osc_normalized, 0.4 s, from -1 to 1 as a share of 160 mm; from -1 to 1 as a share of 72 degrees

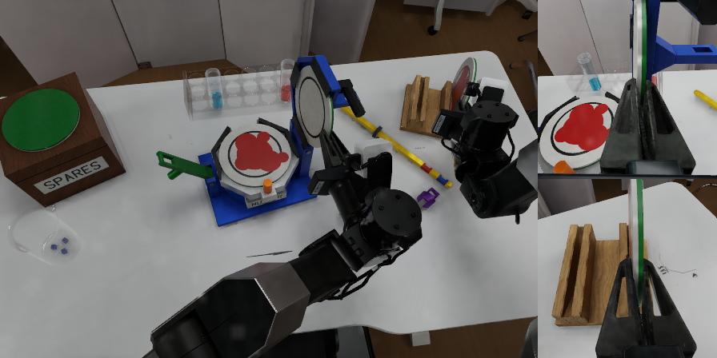R 489 -393 102, 87 -36 -34, -38 -92 0, 6. L 388 -100 203, 98 17 -1, 17 -97 -17, 6. Camera 72 32 721, 45 -6 -89, -13 -99 0

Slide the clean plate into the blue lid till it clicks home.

[0.000, 0.000, 0.000, 0.000, 0.000, 0.000, 1.00, 0.027, 0.004, -0.003, 0.000, 0.000, 0.000, 1.00]
